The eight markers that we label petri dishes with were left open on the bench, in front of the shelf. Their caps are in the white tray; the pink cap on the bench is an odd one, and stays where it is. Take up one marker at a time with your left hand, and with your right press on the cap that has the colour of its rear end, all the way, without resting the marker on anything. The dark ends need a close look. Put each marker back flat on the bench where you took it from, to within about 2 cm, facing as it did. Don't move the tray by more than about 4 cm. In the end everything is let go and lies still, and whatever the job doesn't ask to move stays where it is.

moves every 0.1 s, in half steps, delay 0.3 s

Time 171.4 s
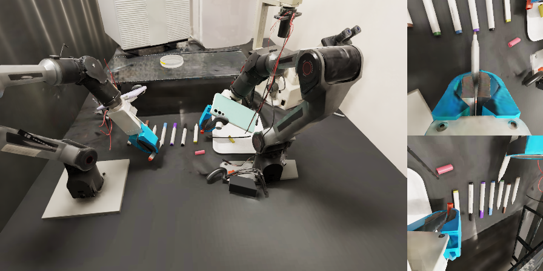C539 R497633419446582519418443511009 L465632388546588507587456479010

R455490474502508508491 L523480497503500492491
R476494488503506505491 L514482502503500494491
R487494498 L510484502503500494491
R492494502 L510484502503500494491
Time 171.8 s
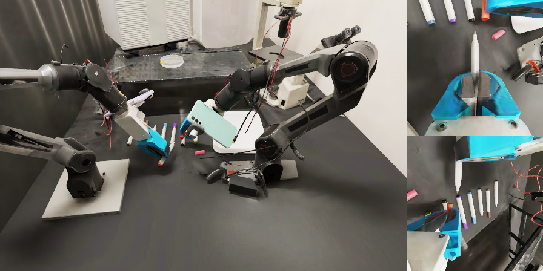C539 R483632411439576523427435521009 L472632384551586506584451476010

R492492502 L510482502503500494491
R492492502 L510484502
R492492502 L508488503
R494492501 L505490502
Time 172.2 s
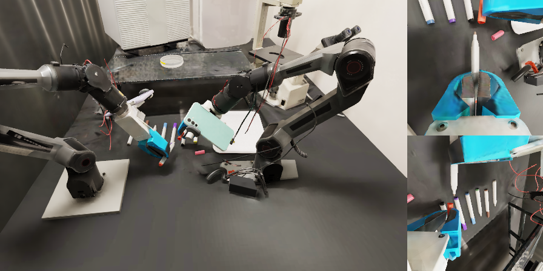C539 R481632410439575525428434523009 L473632384552585507584451476010

R496494500 L505492502
R496496502 L504494503
L503496501
hold
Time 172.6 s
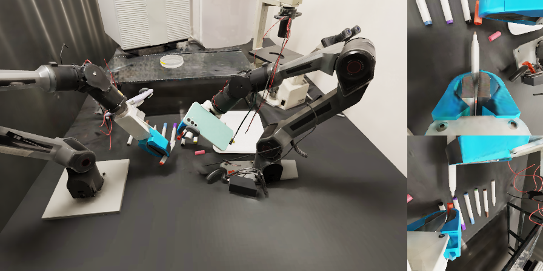C539 R481632410439575526429434522009 L473631384553584508583450476010

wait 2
R493496495499498503491
R487492489497496504492
R483494475494496505491
R479494464492494506492
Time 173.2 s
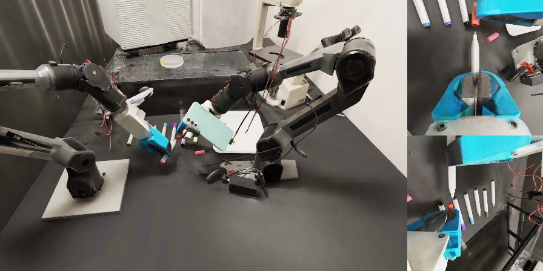C539 R481632410439575526429434522009 L474630384554584508583449476010

R479496455489494506491
R479496452488494504491
R483498455488496504491
R484498456488496504492 L502498508
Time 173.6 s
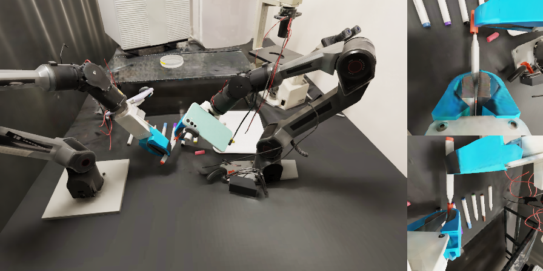C539 R478631406436574522429432521009 L474630384554584508583449476010

R488496468492496502492 L505496518
R490494481495498503492 L506494520505498497491
R494496489 L506494515
R494496489 L507494512
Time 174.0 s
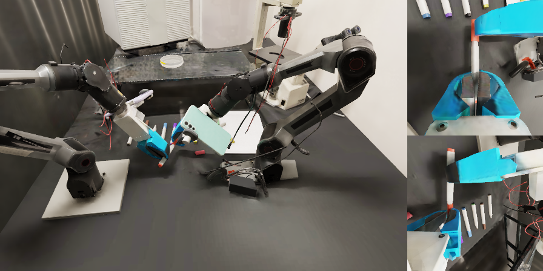C539 R476632400435574517429433522009 L473631382552585505583450477010

R493496490 L507494512
R493496490 L506494511
R495496491 L505494509
R495496491 L505494509
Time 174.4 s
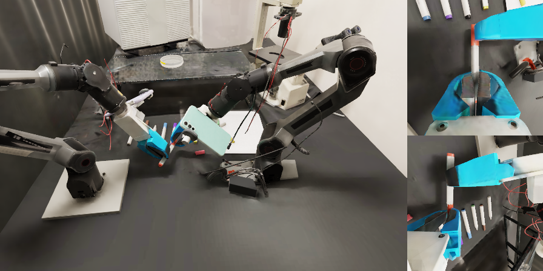C539 R476632400435574516429433522009 L473631382553585505583450476010

R496496493 L505494509
R495496496 L505494509
R495496496 L506494511
R495496496 L506494511
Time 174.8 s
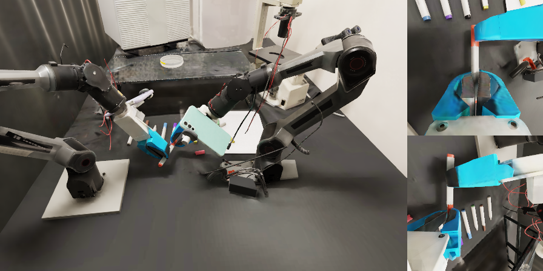C539 R476632399435574516429433523009 L473631382552585505583450475010

R495496496 L506494511
R495496496 L506494511
R496496497 L506494511
R495496496 L506494511
R496496497 L506494511
R496496497 L506494511
R496496497 L506494511
R500496509503500501491 L506494511
R504496520504502500492 L506494511
R504496520504502500519 L506494511
R503496514504502500519 L505494509
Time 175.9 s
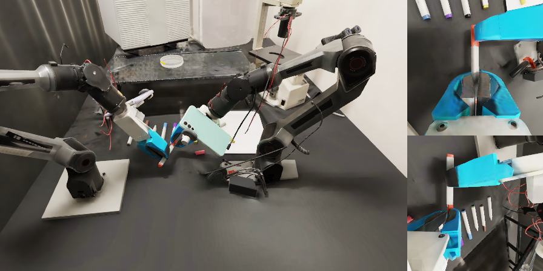C539 R476632399435574516429433524009 L473631382552585505583450475010

R503498510502502499514 L503496501
R507502512 L488516473490504507491
R507502514 L479528457485506510491
R509504513 L480524461487506509491
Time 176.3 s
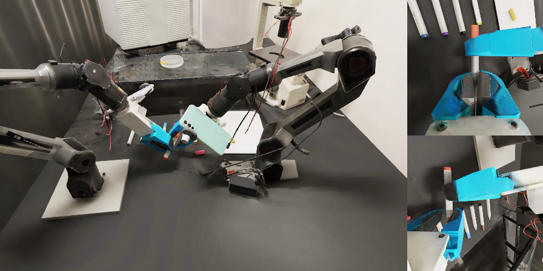C539 R476631400435574516430433523026 L476628387556582511582448475010

R523488506 L482520469490504507491
R538470500 L486516478494502505491
R565464516483526498500 L472512503497498508491
R584468535461550495500 L458506527499496512491
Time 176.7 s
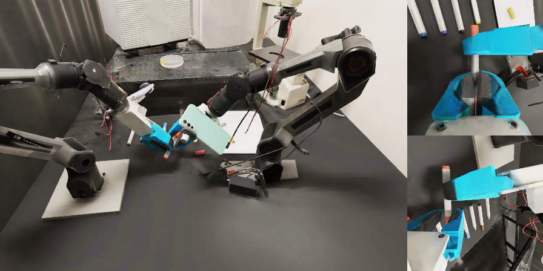C539 R475631400434574516430432523027 L475628386556583510582448475010

R588484551444576496500 L427502554500488522491
R578496549435590496500 L403496578505484531491
R566504549434602499500 L380496594508478545491
R562508549434608499500 L366500602508472554491
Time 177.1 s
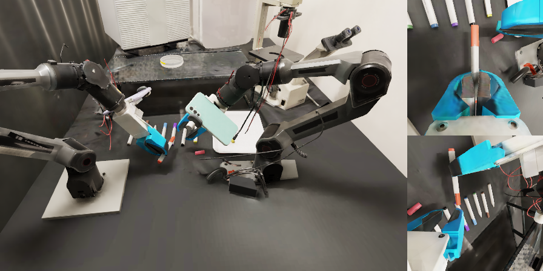C539 R485625405439576520434437541027 L470631386551586508585452478010

R561516552437614497500 L360502607509468556491
R563518551442614497500 L356502609509466556491
R562518549449618497500 L366504602510472545491
R562518549453620497500 L374504595509478534491
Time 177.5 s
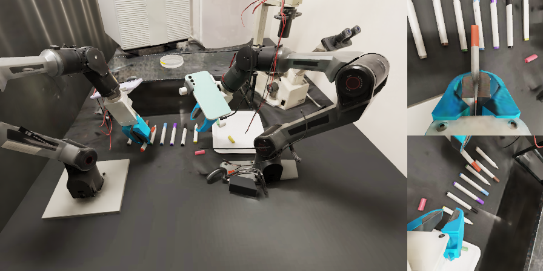C539 R495623415451584524472458586027 L452631400527595516596475488010

R562520549459624499500 L402516576506488520491
R565520552463624499500 L429524567507498510491
R568524552470626500500 L462534549506504503491
R570526556476626501500 L484540531505504502491
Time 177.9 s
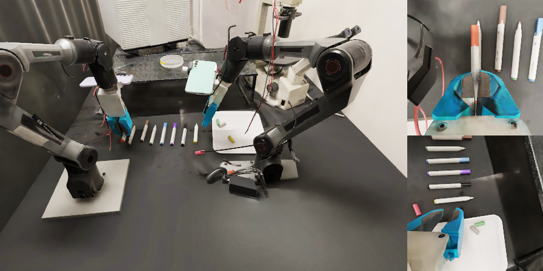C539 R503625424468591527532484593027 L430633414500598519600499505010

R568536552481618503500 L496536513
R567542551486606503500 L500528509
R549542533492578502500 L500516509
R529536525496554502500 L500510509
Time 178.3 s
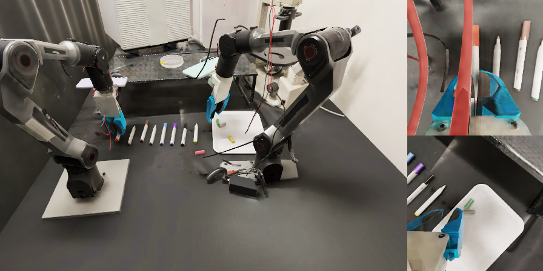C539 R512628433487595528585496553027 L424639420497598521600501506010

R515524512498528501500 L498504510503502501519
R512518501498514501500 L497504508503502501519
R511514494497506499500 L499502507503502501514
R511512492496504497500 L499502507
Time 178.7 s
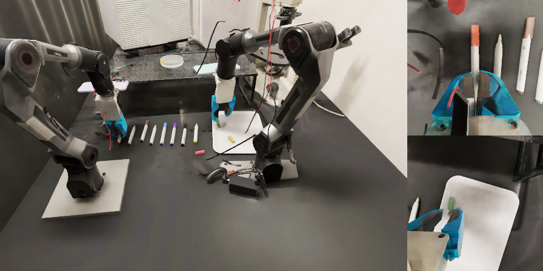C539 R519634439498596528599498515027 L424641420498598521600501505012

R511512492496504497500 L498502505
R511510492496504497500 L497502504
R511510492
R509508495 L500474500
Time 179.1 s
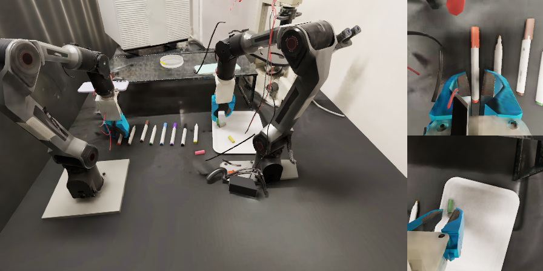C539 R519634440498596528599499512027 L424641421498598522600501505027

R505504497 L500446500
L534422500498504501500
L570410500
L612444498499504498500
